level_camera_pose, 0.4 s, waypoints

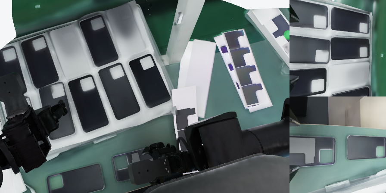R 15 786 -22, -44 89 -10, -23 0 97, 69. L -265 696 124, -17 87 46, 93 0 36, 88. Camera 865, 0 97 23, 100 0 0
R504696245456589490477500597069 L434674281483587546593500536088

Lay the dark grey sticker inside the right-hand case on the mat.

R516682248455589490477499597107
